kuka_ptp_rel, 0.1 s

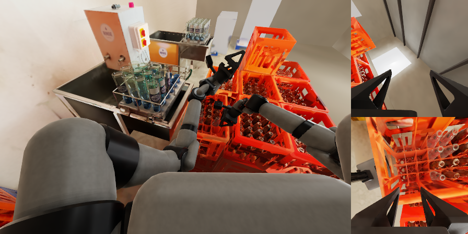R joints -23 50 -32 -106 -5 43 -60, 524 -206 324, 13 32 -94, 93 -37 0, 47. L joints -2 -30 -16 -85 50 32 -33, 614 -211 644, 44 -71 54, -60 21 77, 89. Torso joints 700. Base. Camera 62 63 871, 67 0 -74, 1 -100 1

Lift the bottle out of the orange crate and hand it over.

R: GRIP(48.4)
L: GRIP(89.2)
SET_base({forward 4.8, left -0.3, turn_left 0.06})
